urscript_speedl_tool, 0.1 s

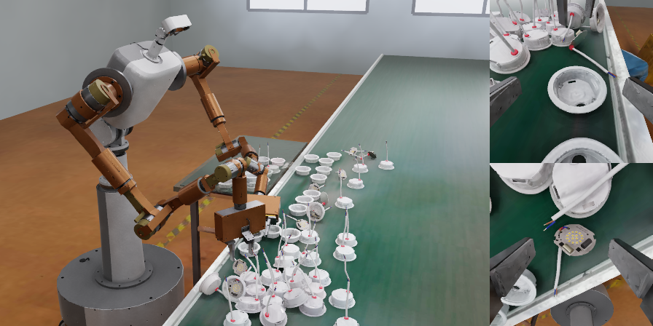R -10 801 1390, 3 100 -4, -82 0 -57, 60. L 27 815 1554, -15 42 -90, -99 -1 16, 84. Camera 874, 0 34 94, 100 0 0

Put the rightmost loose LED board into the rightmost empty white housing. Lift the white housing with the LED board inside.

speedl(in_tool([0.006, 0.000, 0.091, -0.04, -0.06, 0.02]), a=5) # right
rq_move(77) # right
speedl(in_tool([-0.050, -0.032, 0.084, -0.01, 0.04, 0.03]), a=5) # left
rq_move(0) # left
